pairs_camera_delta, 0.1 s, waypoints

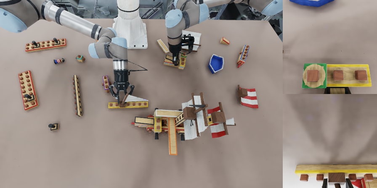R -105 40 710, 0 97 25, 100 -2 6, 37. L 232 -211 850, 28 47 84, -22 88 -42, 32. Camera 704, 5 -42 -91

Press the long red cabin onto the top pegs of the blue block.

R: position x=+0 y=-3 z=-1 rotation rx=+0.2 ry=-0.4 rz=+0.1 grip=-1 | L: position x=+0 y=-1 z=-2 rotation rx=+0.0 ry=+0.1 rz=+0.3 grip=-32
